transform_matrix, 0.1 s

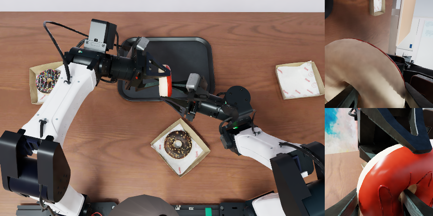R 312 2 217, 34 94 0, 94 -34 0, 41. L 343 17 245, 1 -92 -38, 4 -38 92, 42. Camera 2 21 890, 36 -1 -93, 0 -100 1
right matrix: 0.000 0.940 0.340 0.312 0.001 -0.340 0.940 0.002 1.000 0.001 -0.001 0.217; gripper: 0.041
left matrix: 0.999 0.044 0.006 0.343 0.022 -0.380 -0.925 0.017 -0.038 0.924 -0.381 0.245; gripper: 0.042

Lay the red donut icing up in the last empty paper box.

right matrix: 0.008 0.946 0.324 0.310 -0.008 -0.323 0.946 0.003 1.000 -0.010 0.005 0.217; gripper: 0.036
left matrix: 1.000 0.025 0.002 0.342 0.011 -0.369 -0.929 0.016 -0.022 0.929 -0.369 0.247; gripper: 0.037
